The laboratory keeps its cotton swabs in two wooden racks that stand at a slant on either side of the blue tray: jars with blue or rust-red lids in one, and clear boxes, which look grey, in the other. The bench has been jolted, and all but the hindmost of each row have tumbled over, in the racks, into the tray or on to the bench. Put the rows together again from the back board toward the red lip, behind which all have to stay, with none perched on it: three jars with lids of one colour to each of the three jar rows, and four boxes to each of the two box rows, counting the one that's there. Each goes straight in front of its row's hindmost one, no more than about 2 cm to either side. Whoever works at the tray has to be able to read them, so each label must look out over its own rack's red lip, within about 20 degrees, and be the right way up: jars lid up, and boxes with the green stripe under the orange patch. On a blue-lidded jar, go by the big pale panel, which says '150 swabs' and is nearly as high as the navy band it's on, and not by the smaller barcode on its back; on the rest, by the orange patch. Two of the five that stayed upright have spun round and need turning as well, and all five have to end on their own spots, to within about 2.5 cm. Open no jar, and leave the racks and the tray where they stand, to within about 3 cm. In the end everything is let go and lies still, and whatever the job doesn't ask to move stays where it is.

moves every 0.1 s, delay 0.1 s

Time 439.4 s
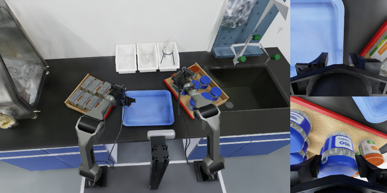C556 R565731421532587537424501565069 L466740392501598521400501498046

hold
hold
hold
R501509501
R503518501
R502525502500501500490
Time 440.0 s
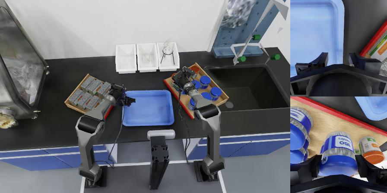C556 R566732421533587538424501565069 L466740392501598521400501498046

R502529502
R502528503
R503526503
R504522502
R504518502
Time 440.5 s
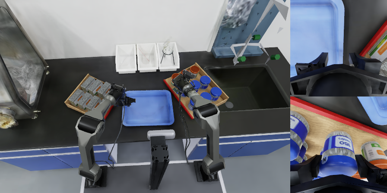C556 R567740422533586538425500566069 L466740392501598521400501498046

R502514501
R501511500
R500509499
R500509499
R500508499499500500514
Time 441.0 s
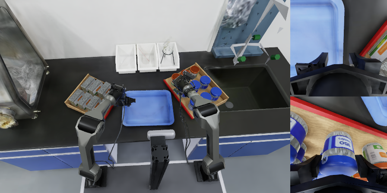C556 R568741422533586538425500566069 L466740392501598521400501498046

R500508499499500500512
R500507499499500500508
R500507499
R500505498
R500503499
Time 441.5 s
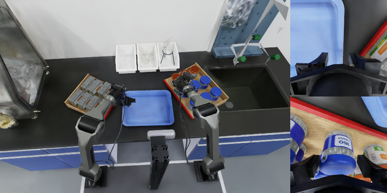C556 R568743422533586538425500566080 L466740392501598521400501498046

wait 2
R500490499
R500481499
R500465499500499500500
R499452499501498502500
R495440498503492505500
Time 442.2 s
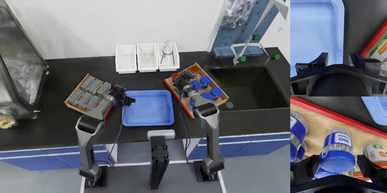C556 R568737423533587538424500565080 L466740392501598521400501498046

R492434498505487508500
R488437498506482510500
R486442497507479510500
R485451493507476509500
R483456492507475509500
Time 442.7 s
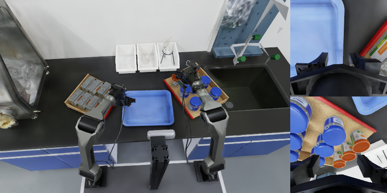C556 R565714421514587547413488548080 L466740392501598521400501498046

R482462490508474508500
R481466489509474508500
R480468488511475507500
R480468488512475507500
R480466489514476507500
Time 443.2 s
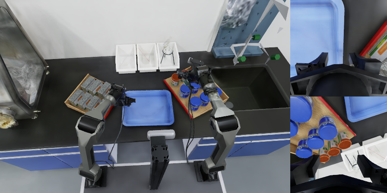C556 R562703414492585553404480519080 L466740392501598521400501498046

R481464490516477507500
R481461491519478507500
R482459492521480506500
R484456494523482506500
R485454495524484506500
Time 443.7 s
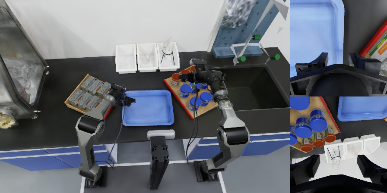C556 R559689405470572562405477481080 L466740392501598521400501498046

R487453495525486505500
R489453495525487504500
R492455493526489504500
R494457491526491504500
R497469488524493503500
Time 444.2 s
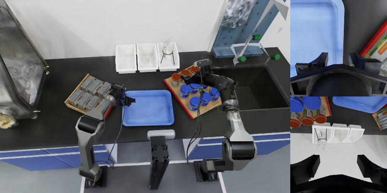C556 R557674399457553573411488456080 L466740392501598521400501498046

R499480487521495503500
R501487491517497504500
R501494496512499505500
R501497501509501507500
R500499504506502508500
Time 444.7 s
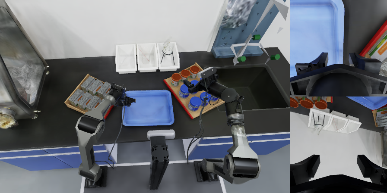C556 R559672391453540579415503448080 L466740392501598521400501498046

R500499506504502508500
R501498506503502508500
R501499506503502508500
R500499506503502509500
R500499507503502509500
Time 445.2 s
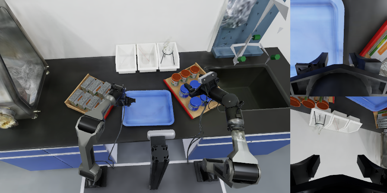C556 R560674388454538580415507448080 L466740392501598521400501498046

R499497508502502509500
R499495510501502510500
R499494511501502510500
R499494511501502510500
R498494511501502510500
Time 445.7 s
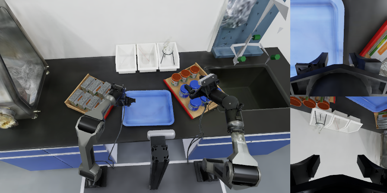C556 R560675387454536581415508448080 L466740392501598521400501498046

R498494511500502510500
R498495510500502509500
R497496508500501508500
R497495505500500506500
R497495502501499504500
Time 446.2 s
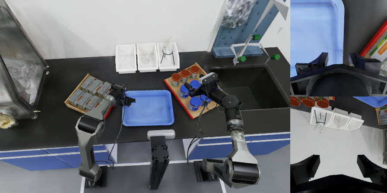C556 R560674390454533582413502450080 L466740392501598521400501498046

R498496500
R498497499
hold
hold
hold
